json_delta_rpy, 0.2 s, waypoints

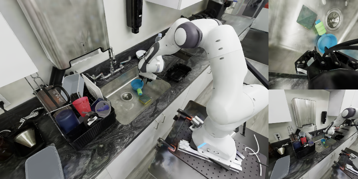R 586 -261 -57, 20 6 -98, 93 31 20, 41. Camera 123 495 782, 41 -54 -73, -80 -60 0

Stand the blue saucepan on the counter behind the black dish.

{"arm": {"position": {"x": 5.6, "y": 2.1, "z": -30.5}, "rotation": {"roll": 0.5, "pitch": 0.0, "yaw": -0.1}}}
